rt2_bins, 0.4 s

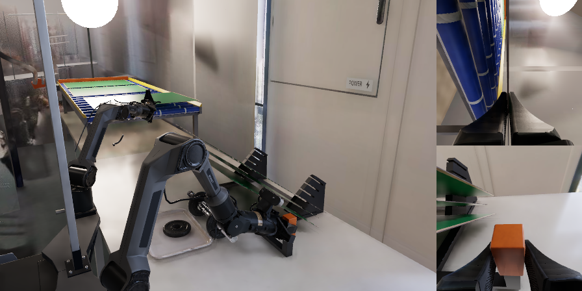R 489 -215 100, 93 6 -36, 4 -100 -5, 32. L 426 814 296, 37 93 0, 0 0 100, 2. Camera -114 -886 610, 46 84 -29, 87 -48 0

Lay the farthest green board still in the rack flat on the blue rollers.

0 128 128 128 128 128 128 255 127 135 100 127 128 128 255
